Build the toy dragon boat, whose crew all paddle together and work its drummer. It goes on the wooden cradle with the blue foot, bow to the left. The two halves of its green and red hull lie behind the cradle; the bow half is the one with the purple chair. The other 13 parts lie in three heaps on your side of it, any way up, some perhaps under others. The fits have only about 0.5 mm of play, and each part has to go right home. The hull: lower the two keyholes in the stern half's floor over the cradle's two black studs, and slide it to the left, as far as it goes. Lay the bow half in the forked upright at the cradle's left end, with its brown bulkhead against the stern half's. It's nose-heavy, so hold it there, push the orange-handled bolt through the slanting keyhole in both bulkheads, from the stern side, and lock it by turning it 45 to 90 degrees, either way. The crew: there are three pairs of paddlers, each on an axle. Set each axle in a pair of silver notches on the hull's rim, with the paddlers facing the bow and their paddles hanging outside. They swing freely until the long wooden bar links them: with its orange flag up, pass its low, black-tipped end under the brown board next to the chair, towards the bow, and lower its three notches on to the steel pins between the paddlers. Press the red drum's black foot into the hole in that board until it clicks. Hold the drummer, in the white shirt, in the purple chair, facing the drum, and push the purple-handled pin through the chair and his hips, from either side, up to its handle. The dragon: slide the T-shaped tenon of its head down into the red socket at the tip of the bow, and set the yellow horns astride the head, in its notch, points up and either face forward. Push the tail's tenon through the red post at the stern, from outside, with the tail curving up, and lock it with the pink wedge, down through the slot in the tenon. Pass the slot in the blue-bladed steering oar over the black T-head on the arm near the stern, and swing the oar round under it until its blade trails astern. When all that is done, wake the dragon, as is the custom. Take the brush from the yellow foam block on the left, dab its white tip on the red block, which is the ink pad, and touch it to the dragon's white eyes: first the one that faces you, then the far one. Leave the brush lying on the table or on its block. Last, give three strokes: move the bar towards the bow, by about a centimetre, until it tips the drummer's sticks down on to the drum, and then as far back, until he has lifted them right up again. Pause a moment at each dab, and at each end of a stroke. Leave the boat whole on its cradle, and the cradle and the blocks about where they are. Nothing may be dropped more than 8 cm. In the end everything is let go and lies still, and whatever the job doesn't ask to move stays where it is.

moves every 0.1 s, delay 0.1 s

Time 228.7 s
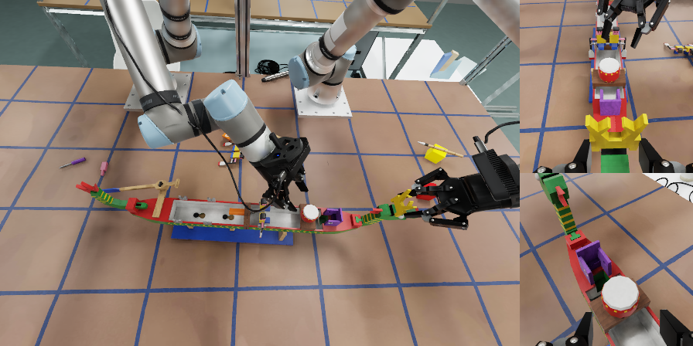C560 R534631303559573465448502415060 L589617296427568503504499600043

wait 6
L500504500
L500506500
L500509500
L500509500500501500490
L500509500
L500510500
L499510500
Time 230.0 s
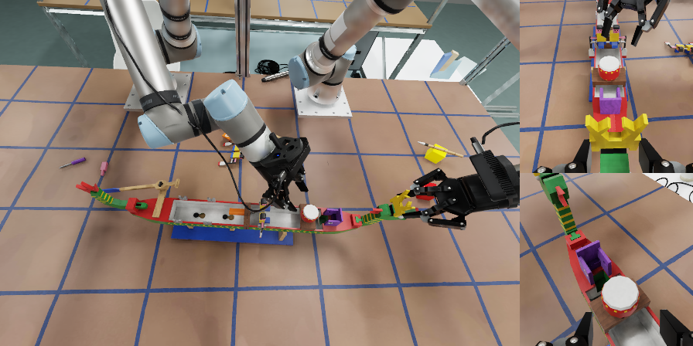C560 R534631303559573465448502415060 L589618296427568503504499600043

L499509500
L499509500
L499508500
L499508500
L499507500
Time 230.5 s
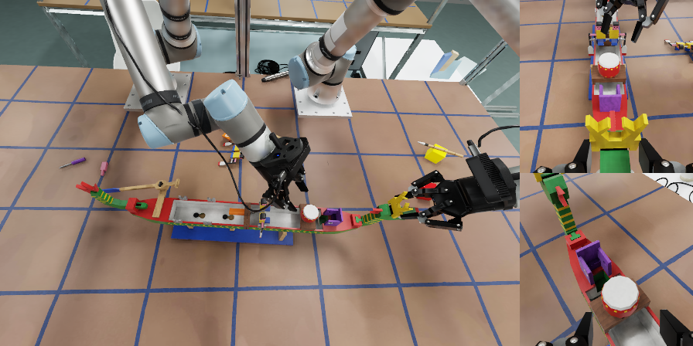C560 R534631303559573465448502415060 L589620296427568503504499600043

L499507500
L499506500
L499506500
L499506500
L499506500
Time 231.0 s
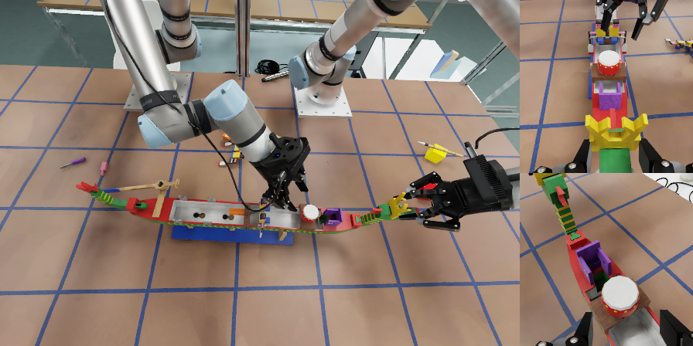C560 R534631303559573465448502415060 L589622296427568503504499600043

L499506500
L499506500
L499506500
L499506500
L499506500
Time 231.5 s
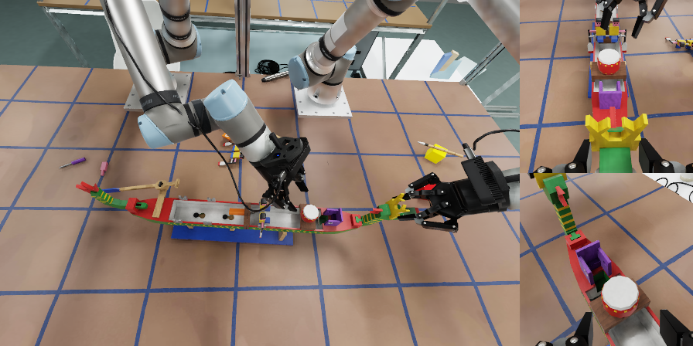C560 R534631303559573465448502415060 L589623296427568503504499600043

L499506500
L499505500
L499504500
L499503500
L499503500
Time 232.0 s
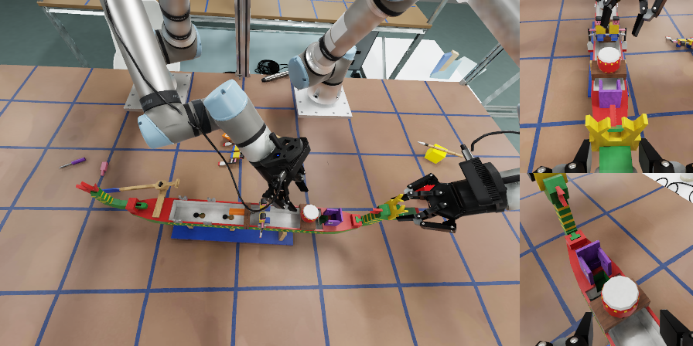C560 R534631303559573465448502415060 L589624296427568503504500600043

L499502500
hold
hold
hold
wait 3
L500500500500500500514
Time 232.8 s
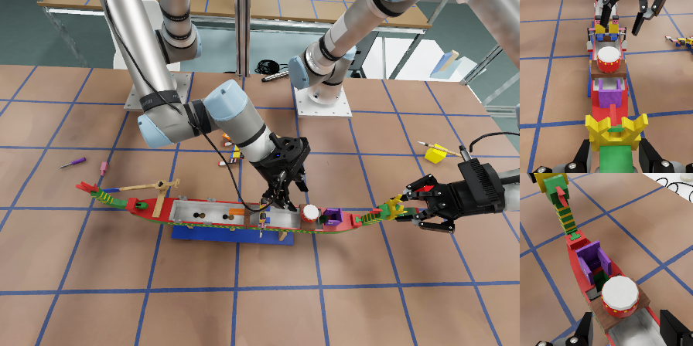C560 R534631303559573465448502415060 L588624296427568504505500600043

L500500500500500500514
L500500500500500500514
L500500500500500500514
L500500500500500500513
hold
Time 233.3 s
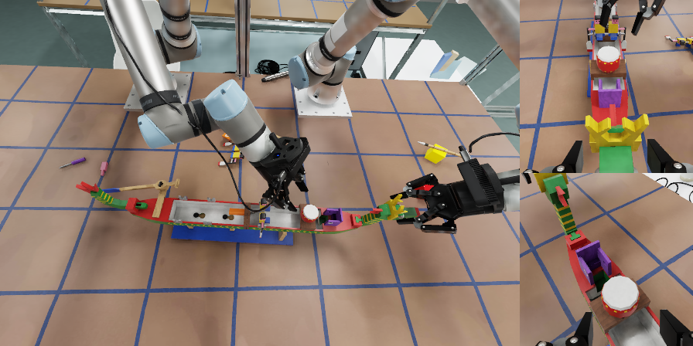C560 R534631303559573465448502415060 L588625296427568504505500600057

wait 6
L502498500
L504496500
L509492500
L512488499
L516485499
L514487499
L511491500
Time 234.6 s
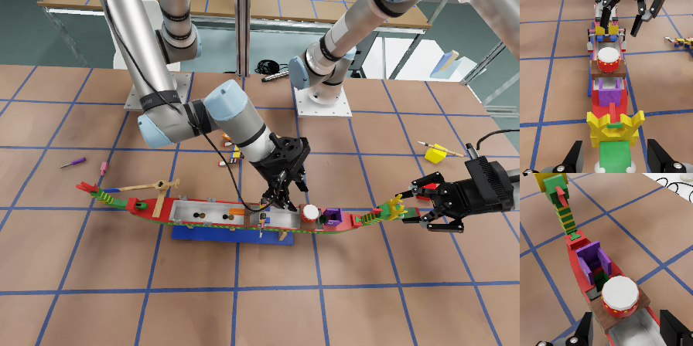C560 R534631303559573465448502415060 L591621296427568503505500600057

L507495500
L504498500
L502499500
hold
hold
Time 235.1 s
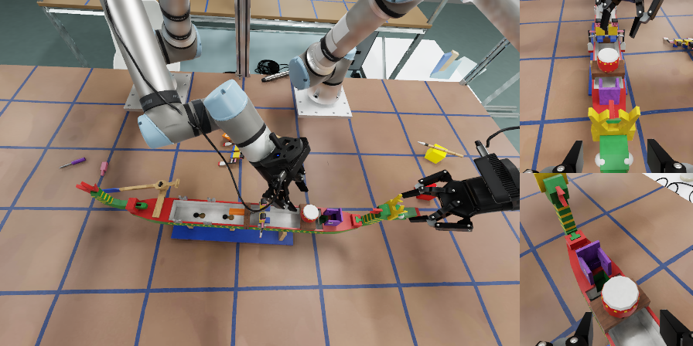C560 R534631303559573465448502415060 L593620296427568504505500600057

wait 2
R500494500
R500488500
R500482500
R500478500
R500476500
R500475500
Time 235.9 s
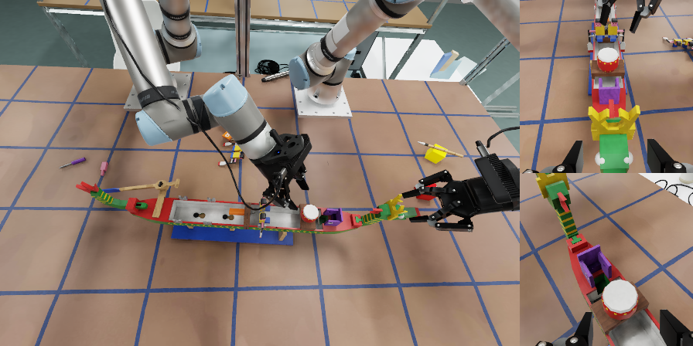C560 R534627303559573465448502415060 L593620296427568504505500600057

R500474500
R500476500
R500482500
R500488500
R501493500
